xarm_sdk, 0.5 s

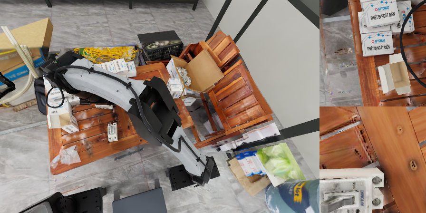R 350 73 71, 24 -25 -94, -25 -95 19, 87. L 276 277 306, 48 -1 -88, 0 -100 1, 98. Camera 47 -5 583, 40 -24 -88, -24 -96 15
right.set_servo_cartesian([349.9, 72.9, 71.3, 168.4, -16.8, -11.5])
right.set_gripper_position(754)
left.set_servo_cartesian([275.9, 276.6, 305.6, 179.5, -28.9, 0.2])
left.set_gripper_position(847)

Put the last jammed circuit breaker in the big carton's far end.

right.set_servo_cartesian([352.7, 71.2, 64.4, 166.6, -19.4, -11.5])
right.set_gripper_position(764)
left.set_servo_cartesian([275.9, 276.5, 305.7, 179.5, -29.1, 0.2])
left.set_gripper_position(850)
